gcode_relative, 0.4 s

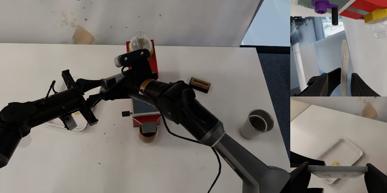R 340 62 353, 57 65 -51, 59 -75 -30, 65. L 322 100 331, 58 -76 -29, 81 55 20, 29. Camera -5 -18 854, 50 0 -86, 2 -100 1

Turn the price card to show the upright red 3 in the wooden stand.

T1 G91 G1 X0.0 Y0.0 Z0.0 A0.0 B0.0 C0.0 S55.1
T2 G91 G1 X-0.4 Y0.2 Z-0.2 A0.0 B0.0 C0.0 S28.5
